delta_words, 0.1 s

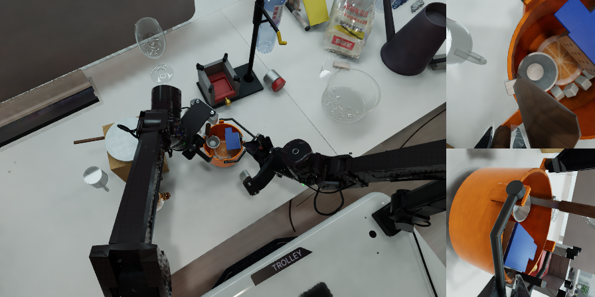R 69 691 278, -69 50 52, -40 -87 30, 6. L -77 692 293, 22 94 26, 76 0 -66, 13. Camera 771, 0 93 37, 100 -1 0

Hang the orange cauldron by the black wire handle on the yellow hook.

R left 1 up 1 tipaway 0 close 6 L right 0 tipaway 0 close 13
